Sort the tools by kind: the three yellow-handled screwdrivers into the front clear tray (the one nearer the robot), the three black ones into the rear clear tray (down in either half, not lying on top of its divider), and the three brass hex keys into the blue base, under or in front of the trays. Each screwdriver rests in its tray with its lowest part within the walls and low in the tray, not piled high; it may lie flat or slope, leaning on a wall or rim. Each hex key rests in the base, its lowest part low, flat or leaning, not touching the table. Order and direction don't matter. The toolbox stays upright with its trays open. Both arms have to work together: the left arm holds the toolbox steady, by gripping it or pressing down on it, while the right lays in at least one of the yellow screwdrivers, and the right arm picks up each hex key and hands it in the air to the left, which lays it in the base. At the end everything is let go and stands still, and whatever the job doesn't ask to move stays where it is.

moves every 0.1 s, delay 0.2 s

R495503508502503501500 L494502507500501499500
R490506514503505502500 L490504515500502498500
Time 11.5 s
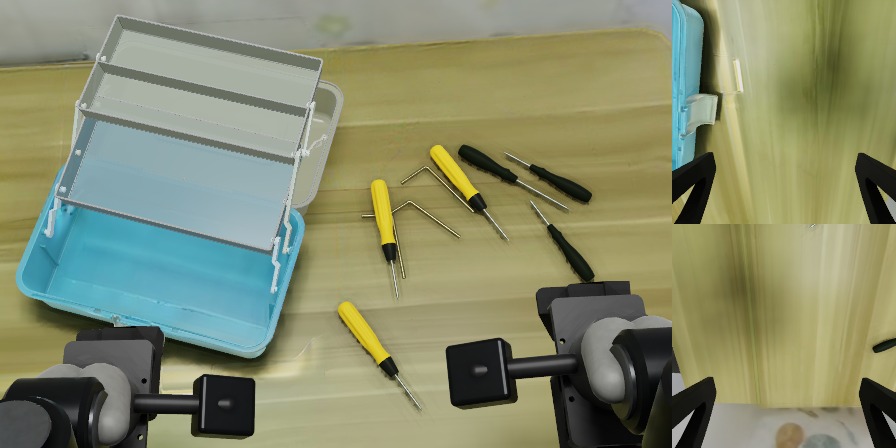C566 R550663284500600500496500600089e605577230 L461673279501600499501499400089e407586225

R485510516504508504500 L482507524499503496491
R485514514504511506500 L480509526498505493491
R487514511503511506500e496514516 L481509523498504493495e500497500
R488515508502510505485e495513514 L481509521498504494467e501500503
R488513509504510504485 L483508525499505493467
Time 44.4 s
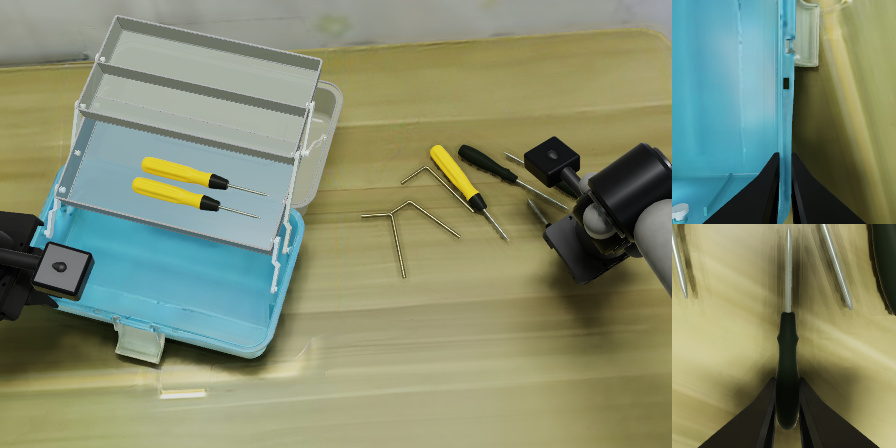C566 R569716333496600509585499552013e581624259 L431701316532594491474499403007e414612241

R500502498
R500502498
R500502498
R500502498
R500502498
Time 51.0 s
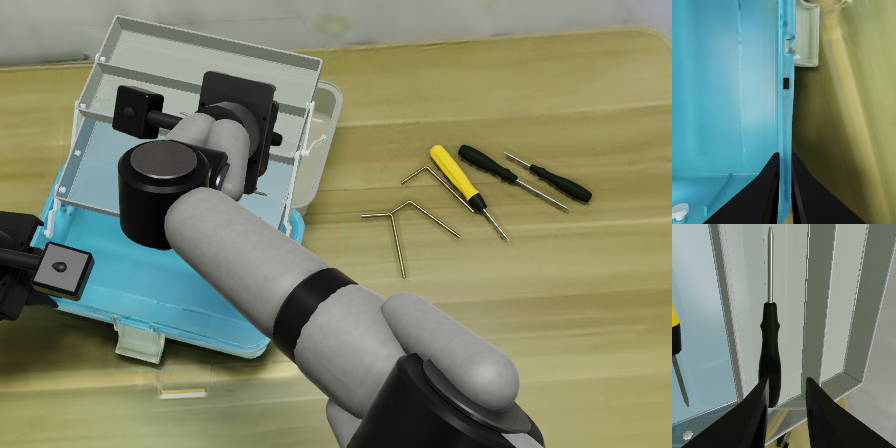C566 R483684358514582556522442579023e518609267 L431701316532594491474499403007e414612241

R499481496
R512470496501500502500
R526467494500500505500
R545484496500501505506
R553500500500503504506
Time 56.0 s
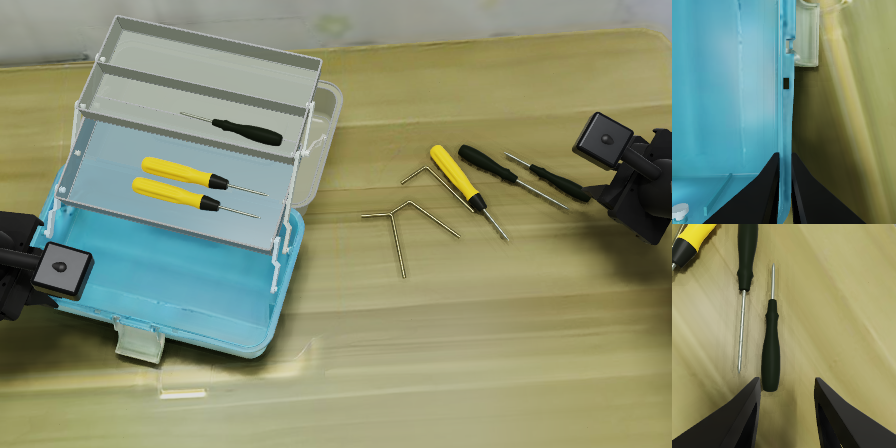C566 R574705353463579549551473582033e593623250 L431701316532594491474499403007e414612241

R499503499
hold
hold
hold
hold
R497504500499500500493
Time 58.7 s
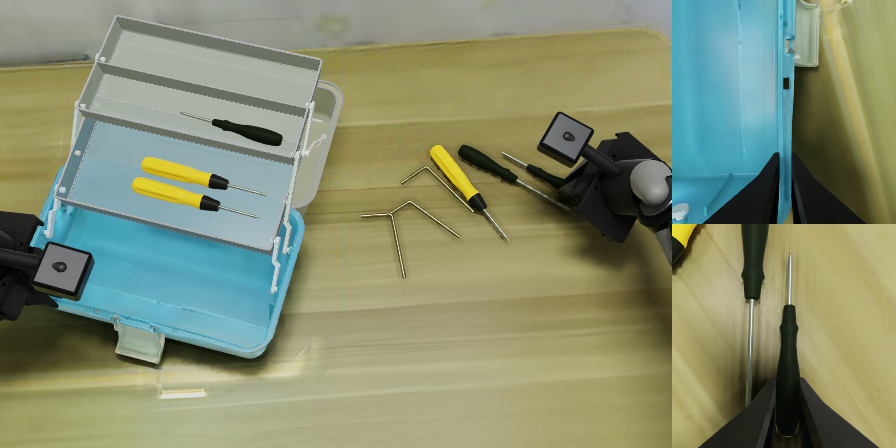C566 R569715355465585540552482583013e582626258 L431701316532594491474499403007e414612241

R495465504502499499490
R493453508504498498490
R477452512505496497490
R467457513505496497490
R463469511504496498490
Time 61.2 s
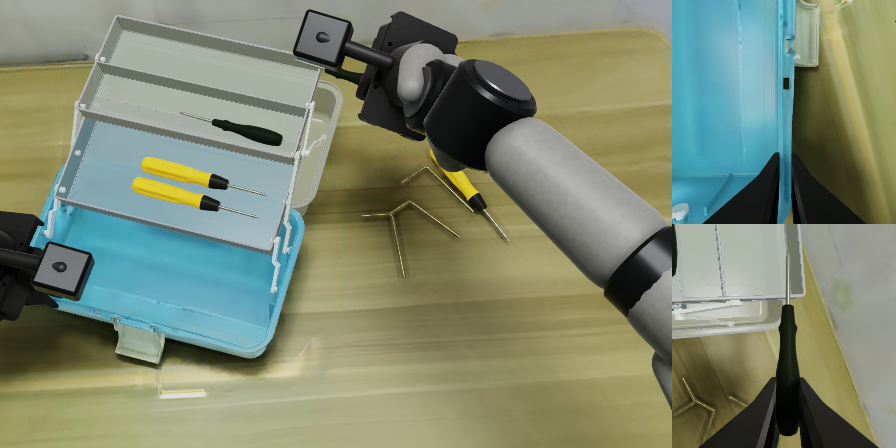C566 R512678366469583546533464587013e566614269 L431701316532594491474499403007e414612241

R474496508502498498490
R464495510502497498490
R468490506501497501490
R475497507502497501490
R483508509502498499490
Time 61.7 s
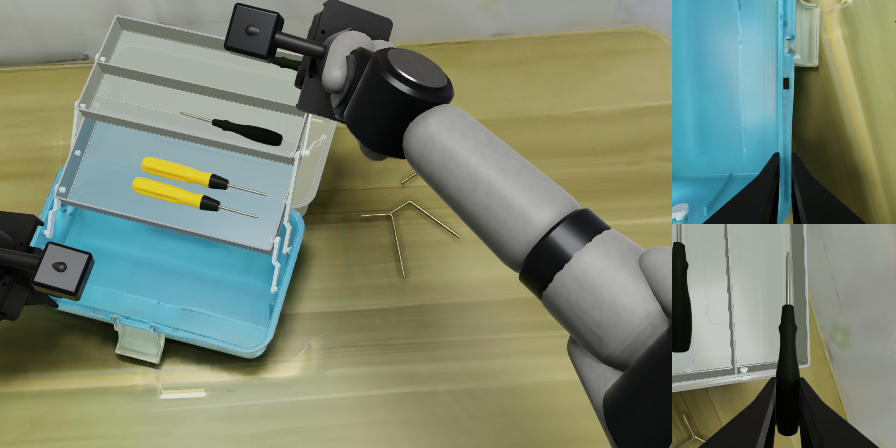C566 R496676369470583547527460588013e552612272 L431701316532594491474499403007e414612241

R484513508
R478509504501497501490
R482505502501497501490
R490508501
R496510500
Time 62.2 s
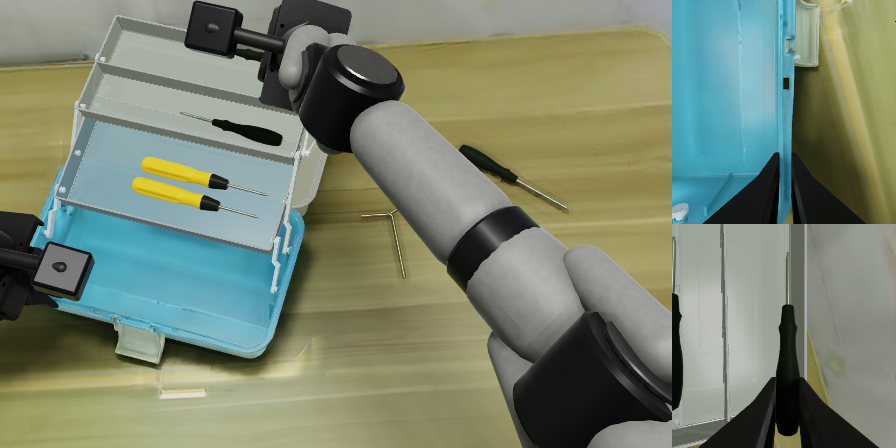C566 R488678373470582549524457587013e540611273 L431701316532594491474499403007e414612241

R496511499
R496508500
R496507499
R495506499
R496507499
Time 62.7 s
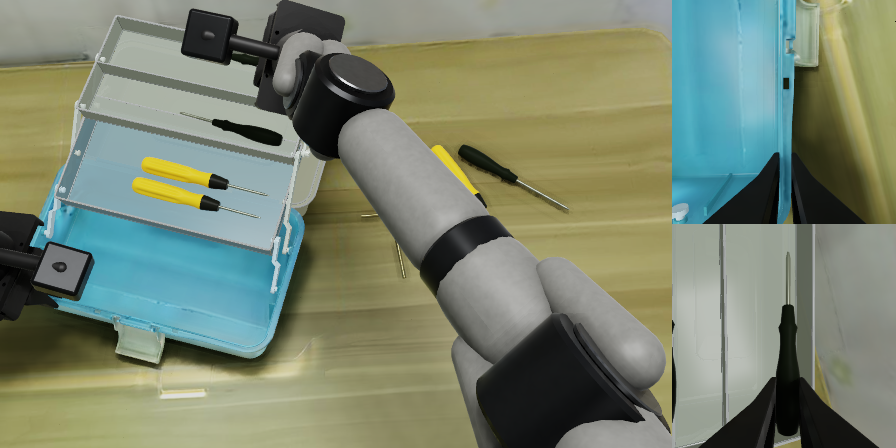C566 R487682374470582549524456587013e535611273 L431701316532594491474499403007e414612241

R497508499
R496506498
R496504498499499501514
R497502498499499501510
R497502498499499501508
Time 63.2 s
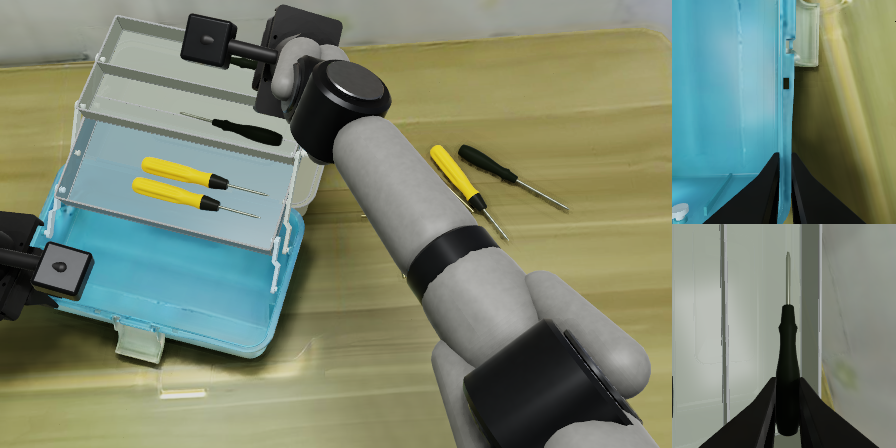C566 R487684374470582549523456587013e533613272 L431701316532594491474499403007e414612241

R498501499
R498501499
R499501499
R499502499
hold
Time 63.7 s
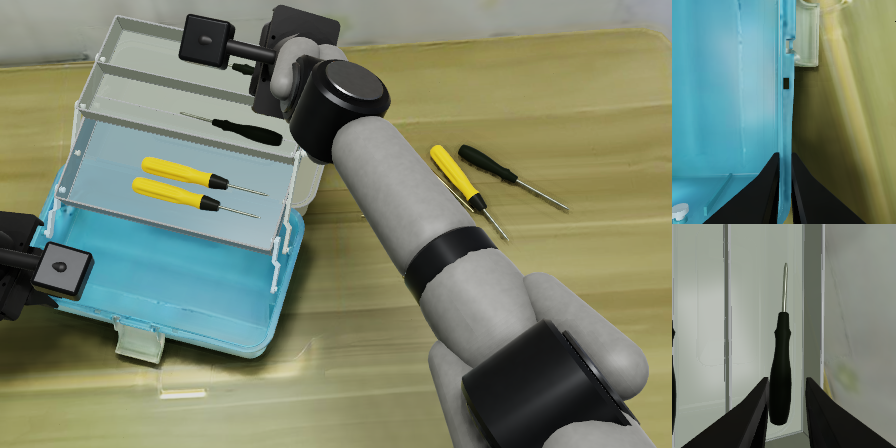C566 R486684374469582549523457587023e533613272 L431701316532594491474499403007e414612241

hold
hold
hold
R502490498
R502481497
R520469496499506500500
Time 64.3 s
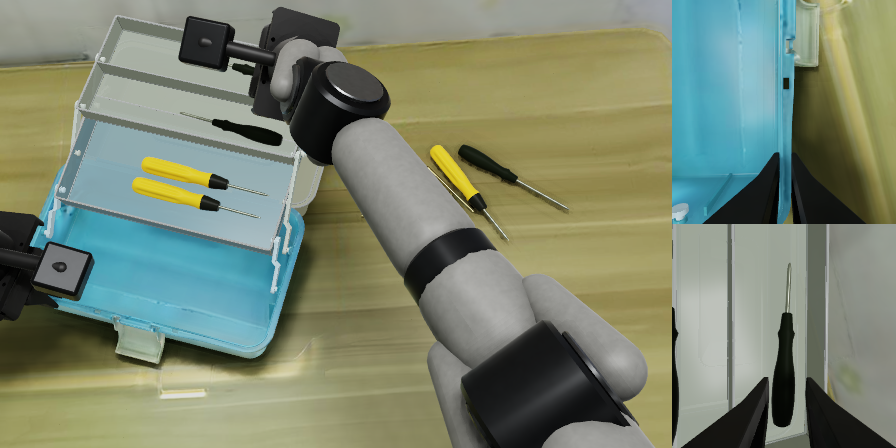C566 R485685373468582547523458588023e535613272 L431701316532594491474499403007e414612241

R534466491497511501500
R544481488496512501510
R548495489496512501510
R545509485494511501506
R529508489496507500500
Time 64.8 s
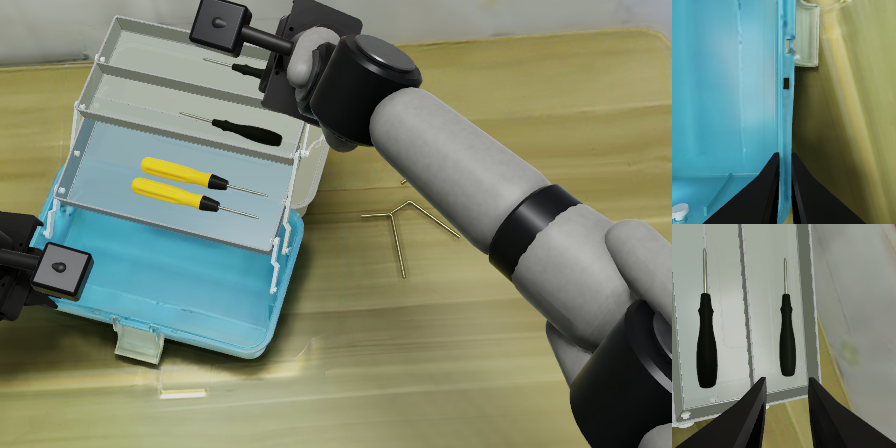C566 R492674367468583545533465588028e548605273 L431701316532594490474499403007e414612241

R525510489496507501508
R527513485495509502508
R533517482493511502505
R530514489495508500500
R526511490496508501500e518511493
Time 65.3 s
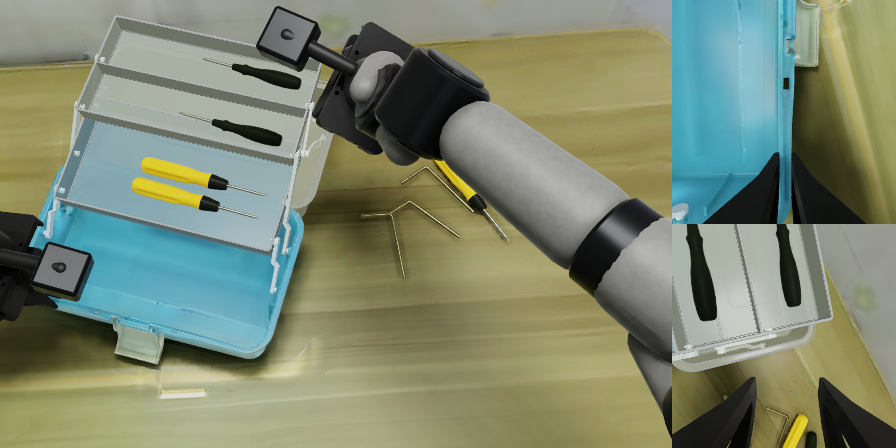C566 R506679361471586542546474585038e561607271 L431701316532594490474499403007e414612241

R526511487496509502500e521512491
R531517482494510502500
R528515487495508500500
R526512489496508500500
R525510487496509502500
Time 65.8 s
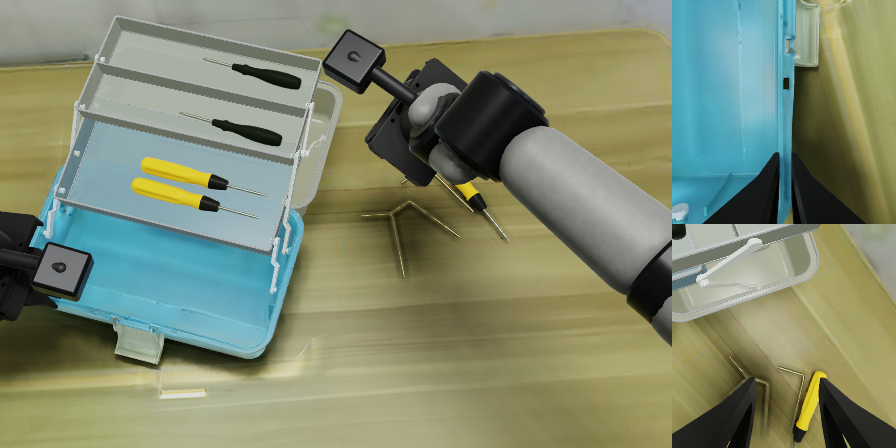C566 R520685355475589538559483579039e570612268 L431701316532594490474499403007e414612241

R530514483494511502500
R528514487495508500500
R525513487496508500500
R525512486496509501500
R531516482494511501500
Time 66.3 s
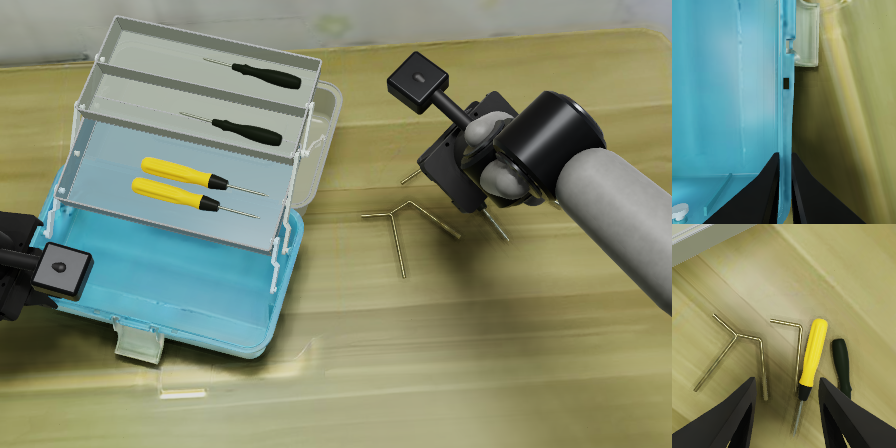C566 R531691350477591535570490571039e577614264 L431701316532594491474499403007e414612241

R527513487495508500500
R521513489496506500500
R517513491497507501500
R519516490496508500500
R519516490496507500500
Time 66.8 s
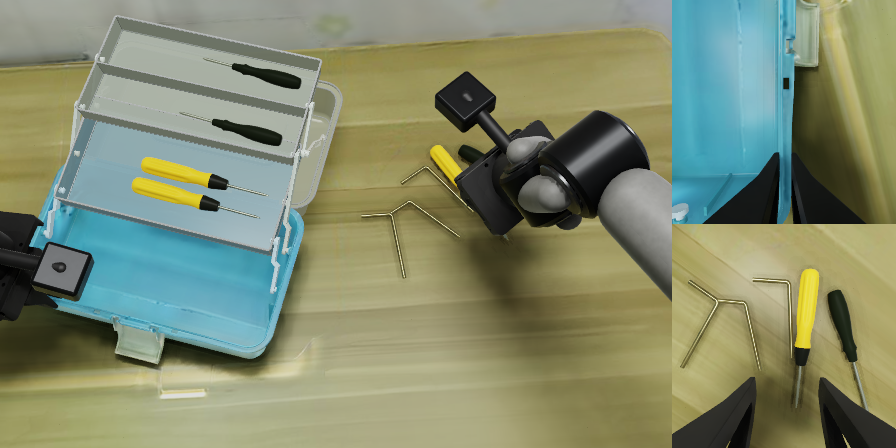C566 R541697345479592532578496562039e582617261 L431701316532594491474499403007e414612241

R515510493497505500500
R511510497498503499500
R508510499
R504510500499502499500
R497507501
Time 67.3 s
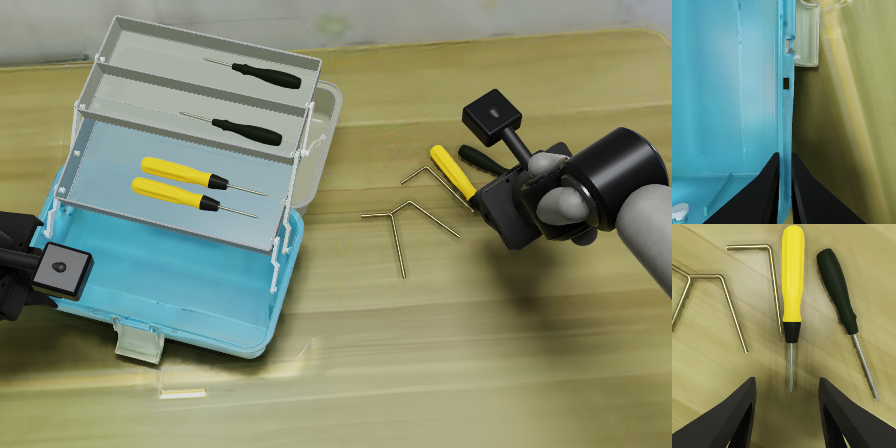C566 R547702343481593530583499556039e583620259 L431701316532594491474499403007e414612241

R498505502
R501505501
R501505501
R500506501500501500500
R499504501
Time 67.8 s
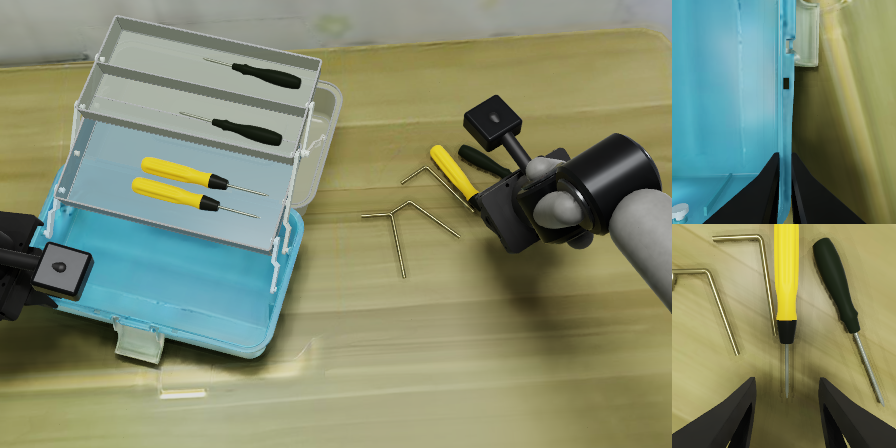C566 R548706343482594529584499554039e581621260 L431701316532594491474499403007e414612241

hold
hold
hold
R502500501
hold
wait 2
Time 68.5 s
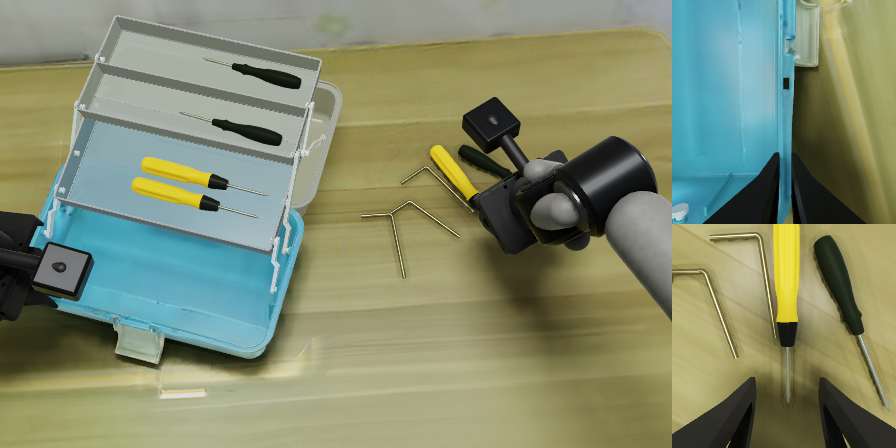C566 R548707343482594529584499554039e580622260 L431701316532594491474499403007e414612241

hold
R500502499500500500491
R501504499500500500491
R501505498500499500494
R501506498
R500504498
R500506497
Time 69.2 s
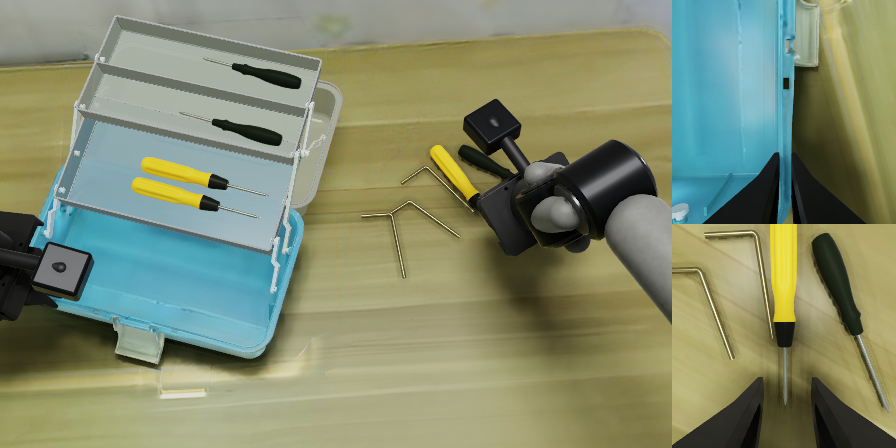C566 R548708344482594530584499554029e580622260 L431701316532594491474499403007e414612241

R498506498
R498507497
R498506497
R498506499
R498506500
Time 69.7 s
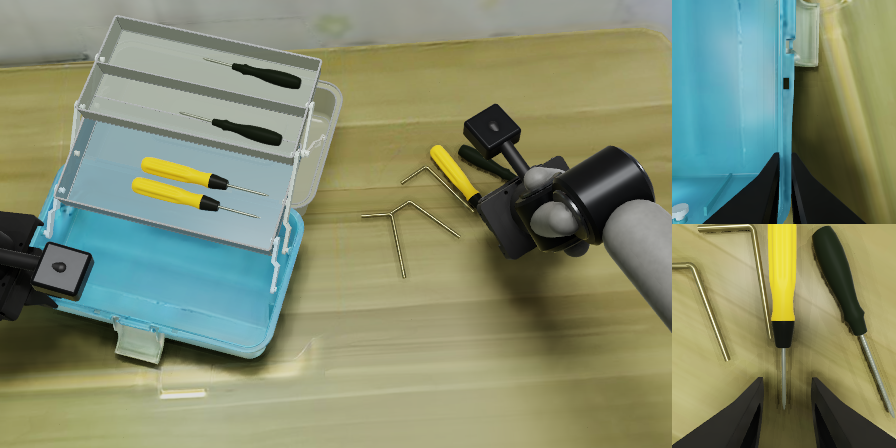C566 R548710344482594530584499554029e580623260 L431701316532594491474499403007e414612241

R497507499
R497504499
R497505500
R498505501
R497504500
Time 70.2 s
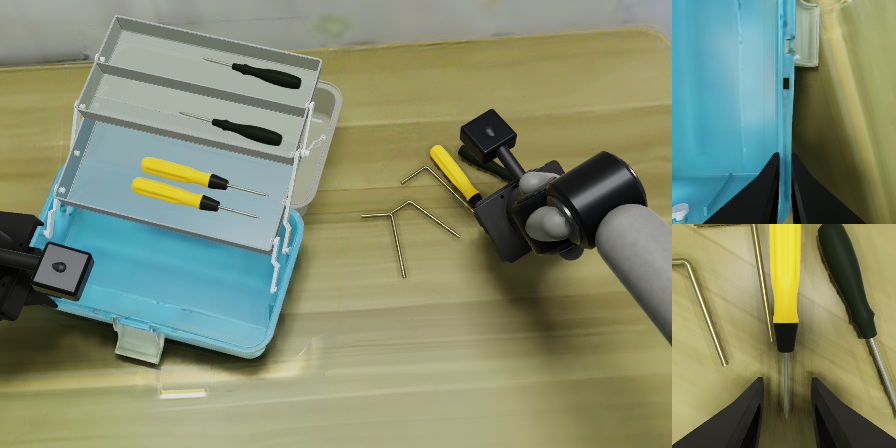C566 R548713344482594530584499554029e578624260 L431701316532594491474499403007e414612241

R497503500
R499503501
R499503501
R498503500
R497503500
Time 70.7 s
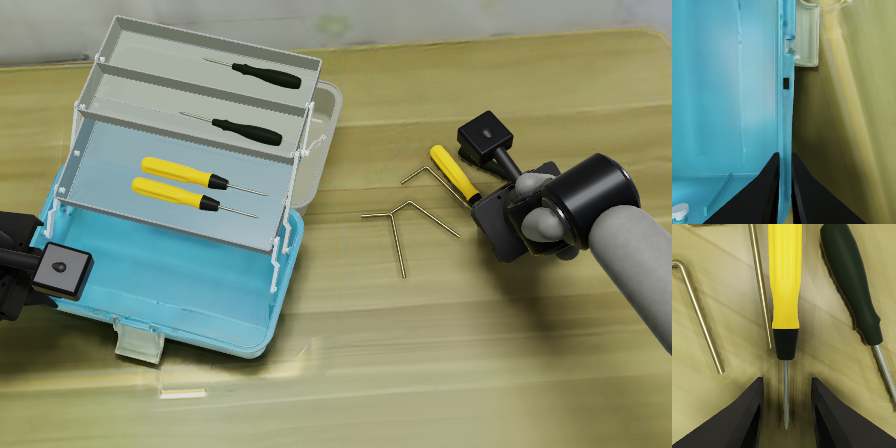C566 R548715344482594530584499554029e577625261 L431701316532594491474499403007e414612241

R498503500
R499503500
R499502500
R498503500
R500500500
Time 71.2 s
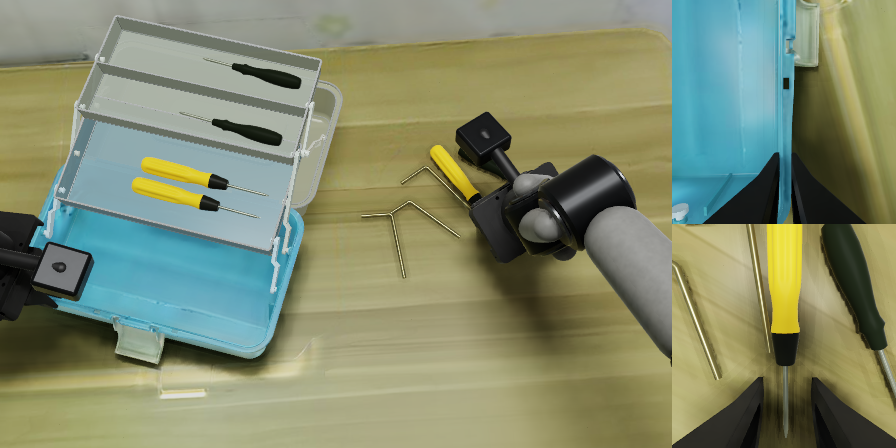C566 R547716345482594530584499554029e575625261 L431701316532594491474499403007e414612241

hold
hold
hold
R500500500500500500470
R500499500500500500470
R500500500500500500484
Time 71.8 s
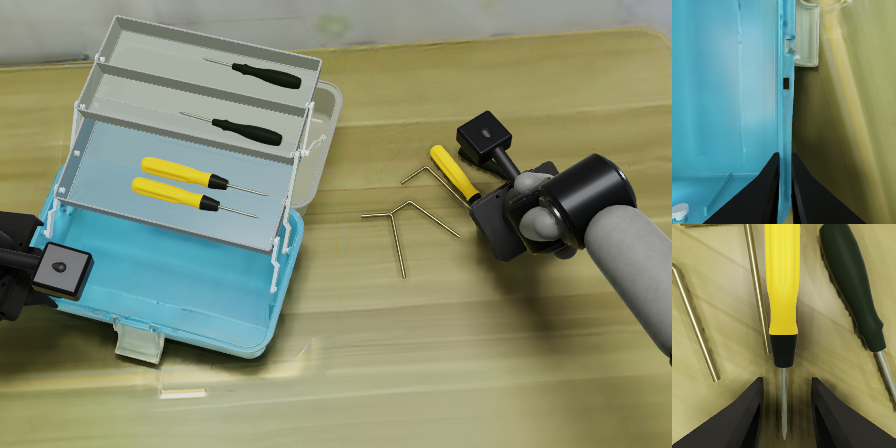C566 R547716345482594530584499554023e575625261 L431701316532594491474499403007e414612241

hold
hold
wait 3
R500489500
R500479500
R501462500499496498498
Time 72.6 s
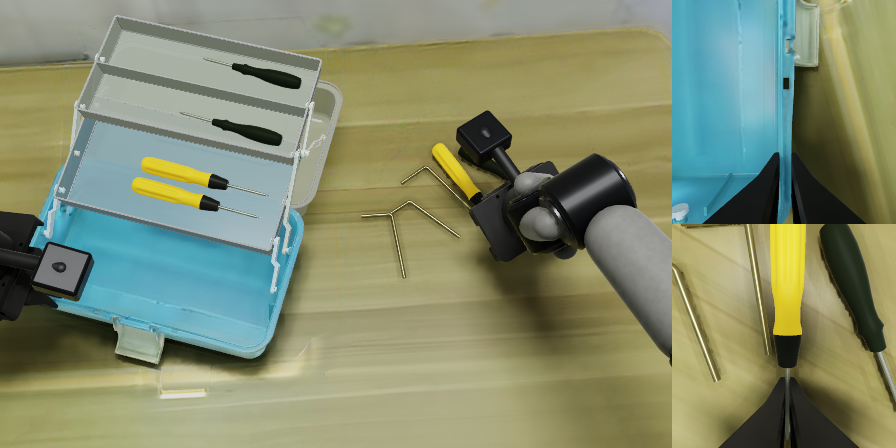C566 R547716345481594530584500554002e576624261 L431701316532594491474499403007e414612241

R503449501499492497498
R497440502499489497498
R492438501499489497498
R477445498499488498498
R466451497499488498498
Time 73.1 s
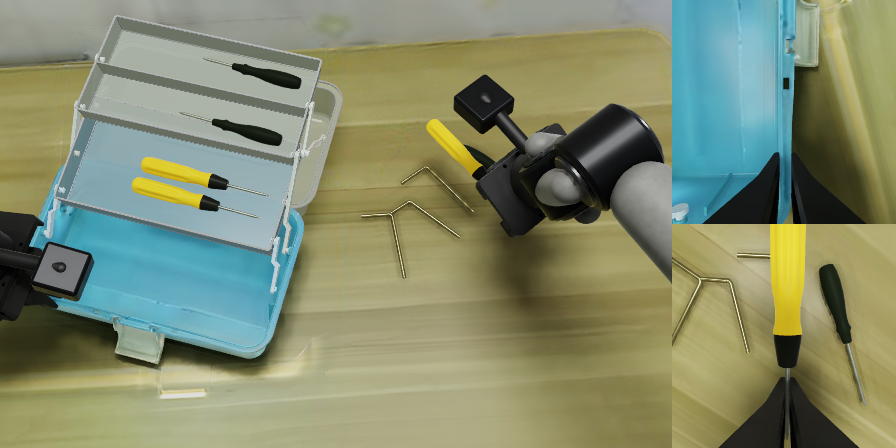C566 R546698345481594527579499562002e581616262 L431701316532594491474499403007e414612241

R462467495499490498498
R460479496499491499498
R460486494498491499498
R474492495498494499498
R474492498500495499498
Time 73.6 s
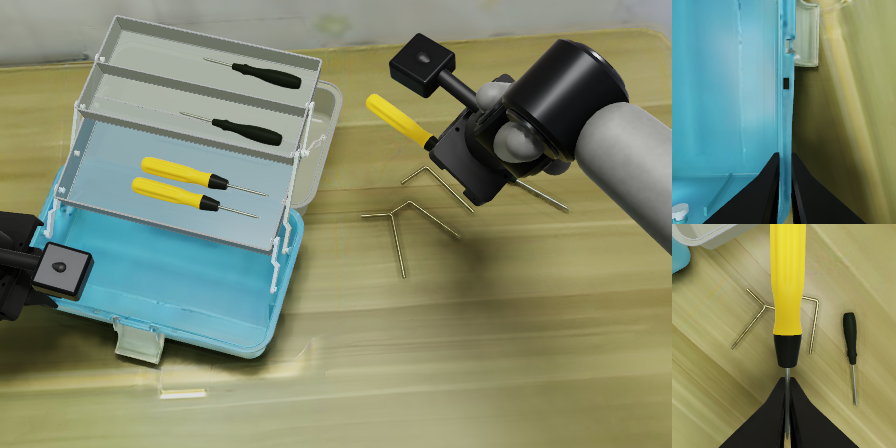C566 R530678343479595521565498576002e578604265 L431701316532594491474499403007e414612241

R471496496499494498498
R463497495499492498498
R471496496499494499498
R474496497499495499498
R472498497499494498498
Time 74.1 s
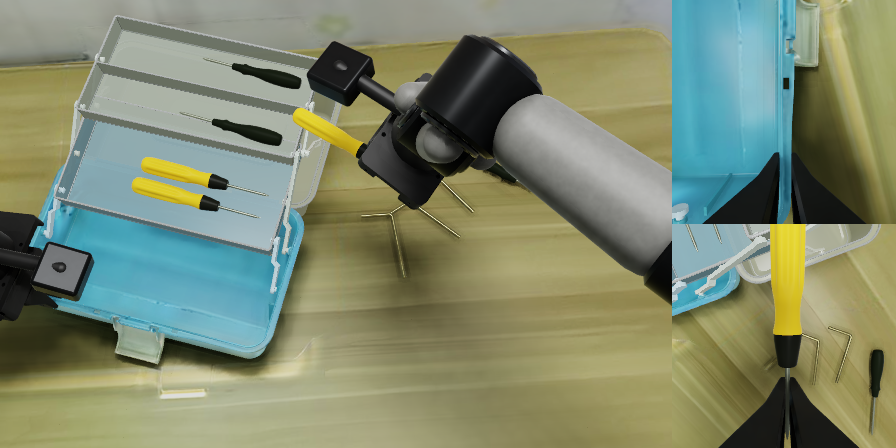C566 R514675340477596518556498583002e570603269 L431701316532594491474499403007e414612241

R464498495499493498498
R470496496499494499498
R473498497499494499498
R472500497499494499498
R464501496500493499498
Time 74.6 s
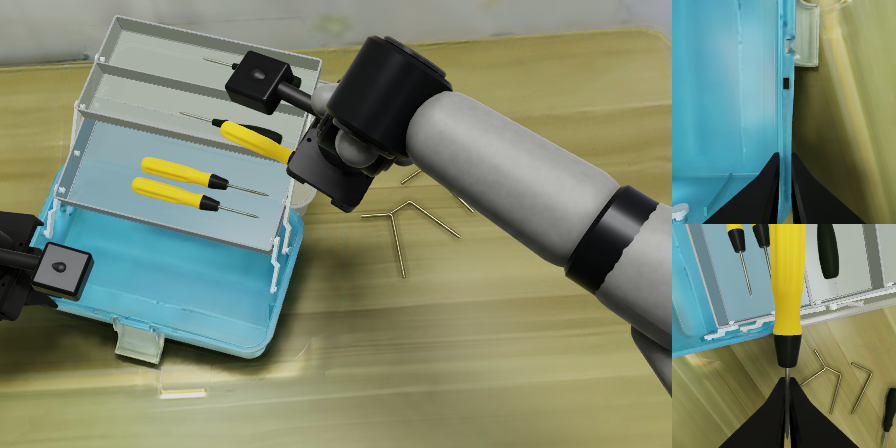C566 R499674338476596514548499588002e560602271 L431701316532594491474499403007e414612241

R468498497500493500498
R471503498500493500498
R471509499500493499498
R466514496500493499498
R469508494500494501498
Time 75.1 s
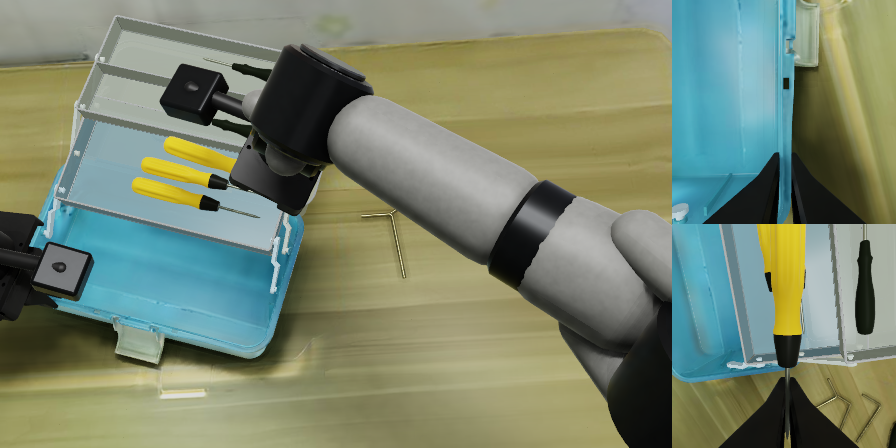C566 R487676337476596511539499592002e550601273 L431701316532594491474499403007e414612241

R479516495499494501498
R489525498499494499498
R491529497498495499498
R487522496499496500498
R487513496499496501498
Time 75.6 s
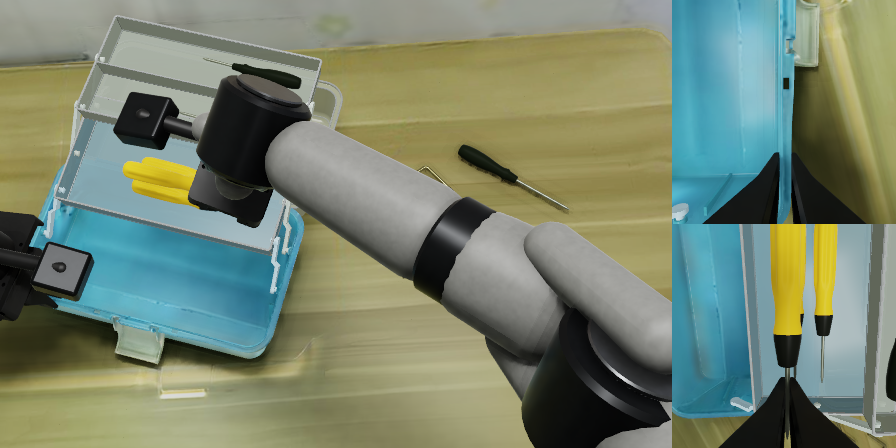C566 R477682337475596509530499595002e540603272 L431701316532594491474499403007e414612241

R493511497
R498512499
R499511498
R498509498
R497506499
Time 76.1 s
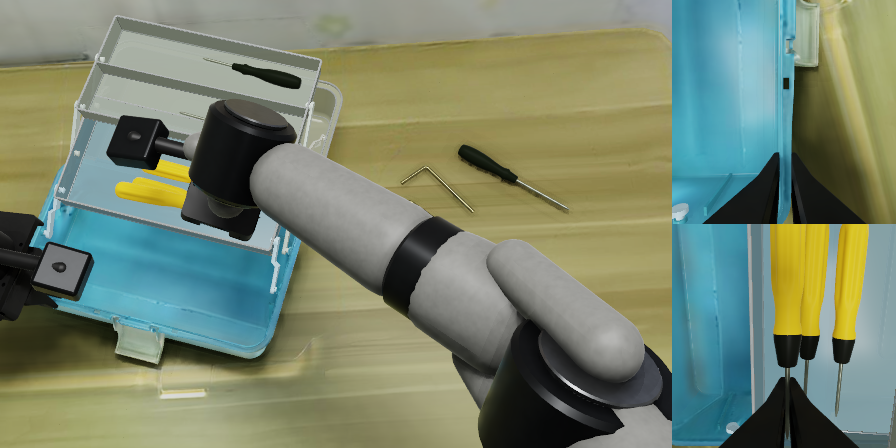C566 R474690336475597507525500597002e534606271 L431701316532594491474499403007e414612241

R498506499
R497506499
R498506500
R498505500
R498502500500500500514
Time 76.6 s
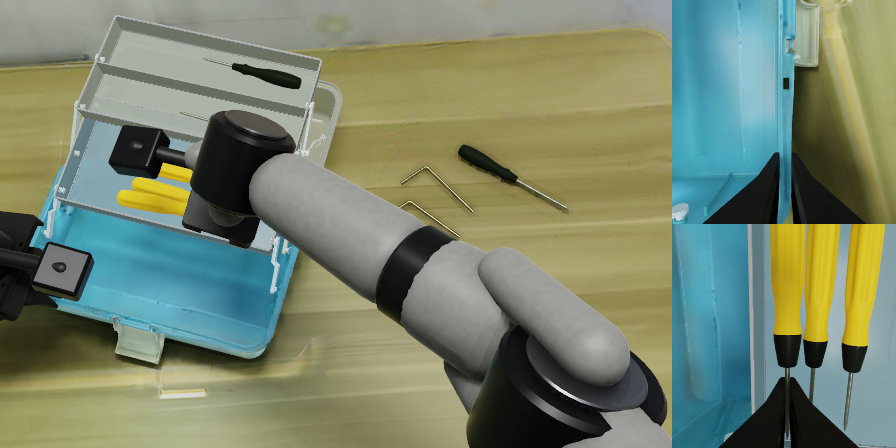C566 R473693335475597506525500597002e533608271 L431701316532594491474499403007e414612241

R498501500500500500509
R498500499500500500506
R499500499
hold
hold
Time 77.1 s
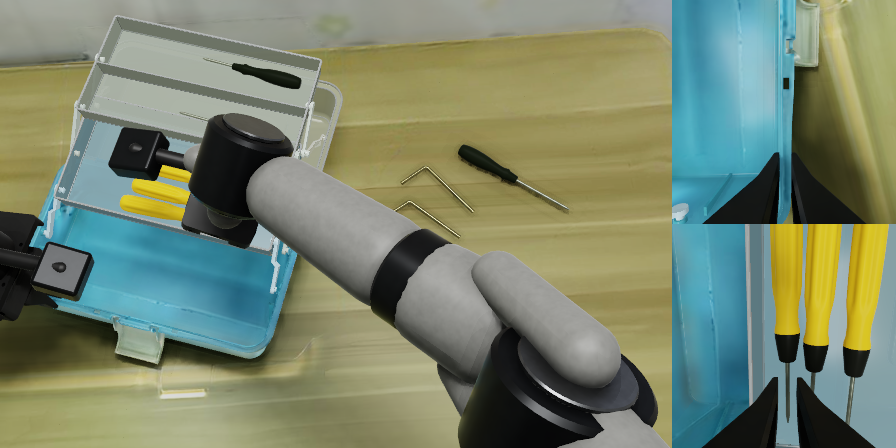C566 R473694336475597507525500597011e533608271 L431701316532594491474499403007e414612241

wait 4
R501492500
R501483500
R508468502502502500500
R516458504504503500500
R530468508505503500510
R541482510505504500510
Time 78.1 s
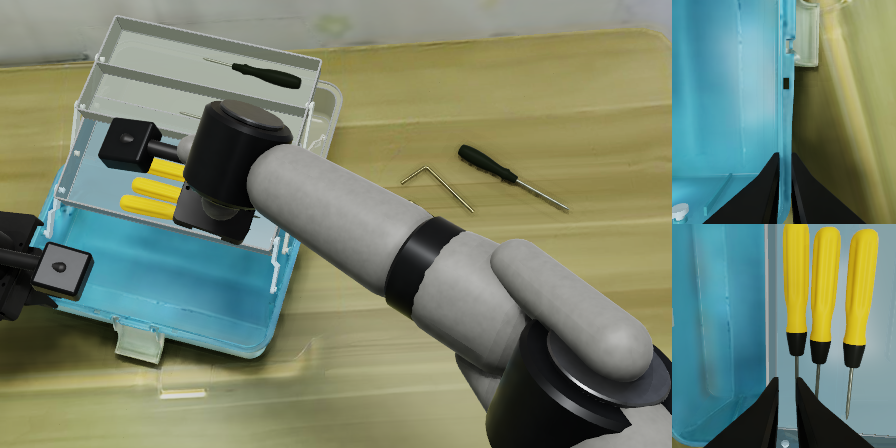C566 R472688334473596506526501597011e536606272 L431701316532594491474499403007e414612241

R544491508504505500506
R543499507503505500510
R540504506504504501509
R539507507504504502505
R538511506503504502507
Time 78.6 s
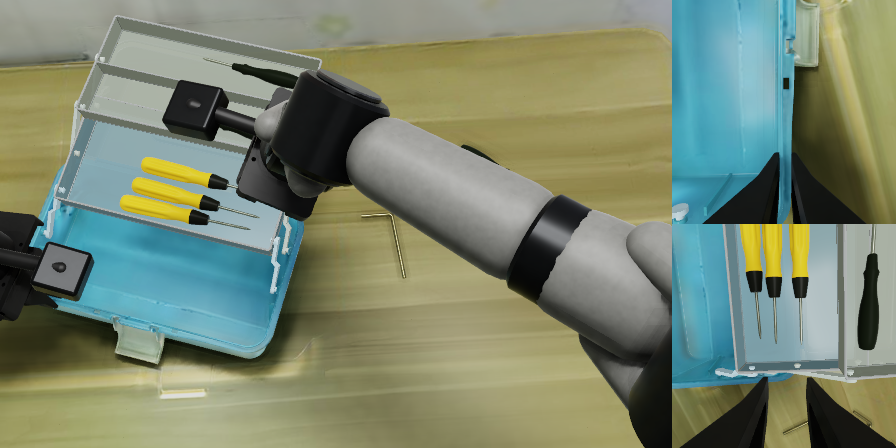C566 R487678338471595514531495595023e554603272 L431701316532594491474499403007e414612241

R538511507503504502506
R535511506504503503500
R536511506504504503500
R537512506503504503500
R536512506503503503500
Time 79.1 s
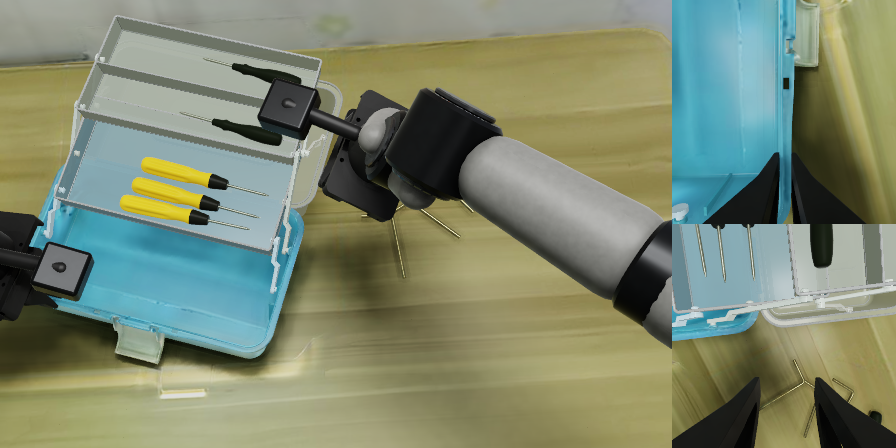C566 R506683342469592523538490592033e569606268 L431701316532594491474499403007e414612241

R535511506504503503500
R536512506504504503500e521510487
R536512506504504502500
R537513505503503502500
R536513504503503503500
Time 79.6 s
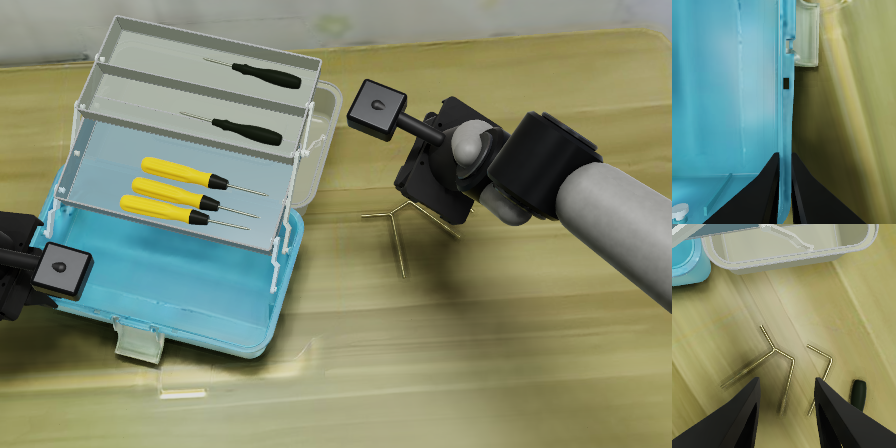C566 R523688346465589530544487589033e580609263 L431701316532594491474499403007e414612241

R537511507504503503500
R541514506503504502500
R540515504503504502500
R537514504503503502500
R534516505502503502500
